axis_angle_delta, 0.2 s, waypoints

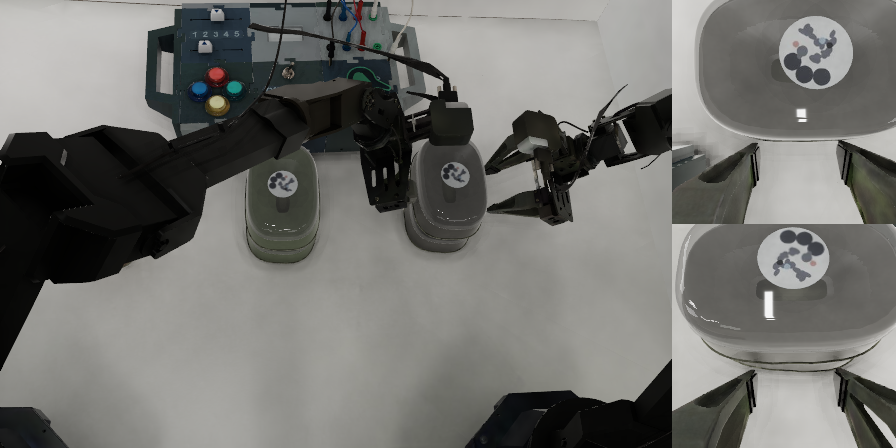R 359 -297 55, 1 64 -77, 100 -2 0, 51. L 366 -171 71, -1 -47 -88, -100 2 0, 51. Camera 4 -2 767, 39 -9 -92, -4 -100 8

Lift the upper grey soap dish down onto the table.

right position: -0.3 0.2 -0.4; rotation: 0.42 0.90 0.10 0.9; gripper: 5.0
left position: -0.5 0.3 -1.4; rotation: 0.80 0.55 -0.24 1.3; gripper: 5.0
